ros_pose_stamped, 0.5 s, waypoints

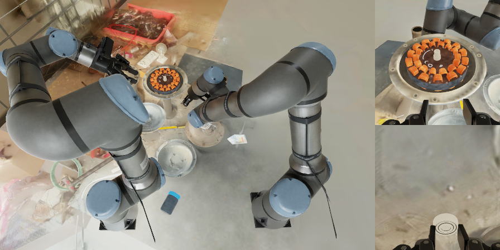R 544 37 18, 23 39 -89, -86 51 0, 30. L 471 243 281, 0 -79 -61, -100 -1 0, 45. Camera -181 44 973, 52 -2 -85, -1 -100 1
right_pose: {position: {x: 0.5444, y: 0.0368, z: 0.0179}, orientation: {x: -0.479, y: 0.845, z: 0.117, w: 0.205}}
right_gripper: {position: 0.0305}
left_pose: {position: {x: 0.4705, y: 0.2427, z: 0.2810}, orientation: {x: 0.636, y: -0.633, z: 0.313, w: 0.312}}
left_gripper: {position: 0.0451}

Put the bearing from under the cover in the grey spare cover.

right_pose: {position: {x: 0.5094, y: 0.0073, z: 0.0774}, orientation: {x: -0.479, y: 0.846, z: 0.112, w: 0.203}}
right_gripper: {position: 0.0000}
left_pose: {position: {x: 0.4707, y: 0.2426, z: 0.2807}, orientation: {x: 0.636, y: -0.632, z: 0.315, w: 0.311}}
left_gripper: {position: 0.0453}
